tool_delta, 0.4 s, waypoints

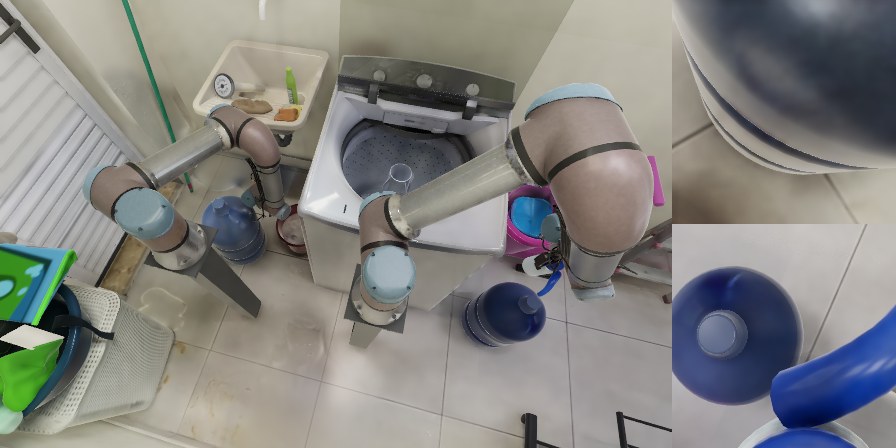R 687 996 351, 0 100 0, -99 -1 -16, 67. L -376 1499 834, -25 97 -3, -68 -16 72, 87. Camera 1788, 0 89 45, 100 0 0

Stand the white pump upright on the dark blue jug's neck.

R528484639500500507460 L489545578499545501500
